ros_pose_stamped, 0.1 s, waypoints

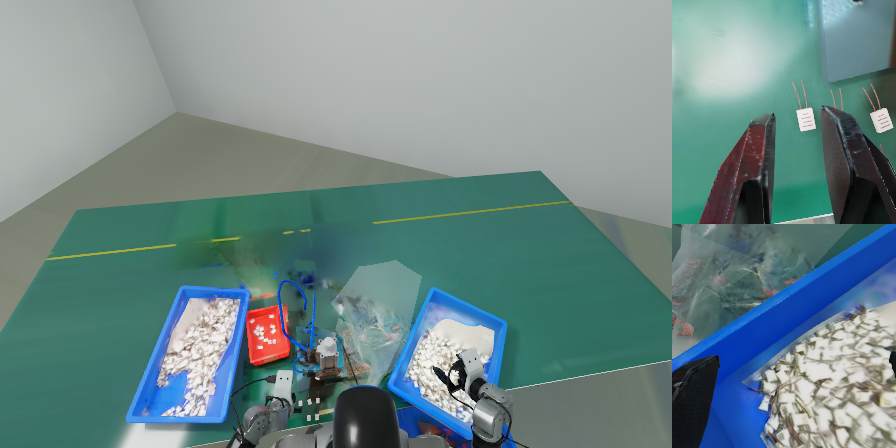R 229 -272 197, 72 37 -59, 40 -91 -9, 82. L 162 197 55, 45 -4 -89, -1 -100 4, 19. Camera -49 69 1094, 67 -1 -74, 1 -100 2
right_pose: {position: {x: 0.2292, y: -0.2718, z: 0.1972}, orientation: {x: -0.878, y: -0.161, z: -0.432, w: 0.130}}
right_gripper: {position: 0.0822}
left_pose: {position: {x: 0.1625, y: 0.1971, z: 0.0550}, orientation: {x: 0.973, y: -0.002, z: 0.231, w: 0.019}}
left_gripper: {position: 0.0189}

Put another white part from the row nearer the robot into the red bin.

right_pose: {position: {x: 0.2293, y: -0.2721, z: 0.1974}, orientation: {x: -0.878, y: -0.161, z: -0.432, w: 0.129}}
left_pose: {position: {x: 0.1536, y: 0.1861, z: 0.0510}, orientation: {x: 0.975, y: -0.006, z: 0.222, w: 0.020}}
left_gripper: {position: 0.0190}
